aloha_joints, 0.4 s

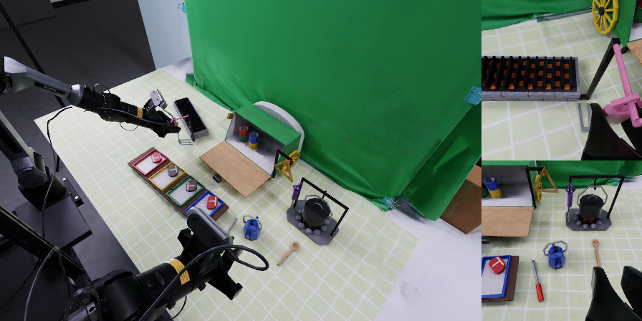R joints 1 42 -28 3 25 -4, 251 -289 218, 83 2 -56, 3 -100 1, 20. L joints -10 96 -45 33 -8 -29, 417 206 106, 74 -21 -64, -27 -96 0, 23. Camera 125 -444 698, 45 48 -75, 74 -68 0
[-0.176, 1.677, -0.785, 0.579, -0.137, -0.507, 0.23, 0.017, 0.728, -0.495, 0.060, 0.433, -0.067, 0.20]

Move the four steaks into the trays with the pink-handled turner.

[-0.175, 1.675, -0.779, 0.581, -0.138, -0.509, 0.41, 0.007, 0.740, -0.495, 0.080, 0.434, -0.093, 0.20]
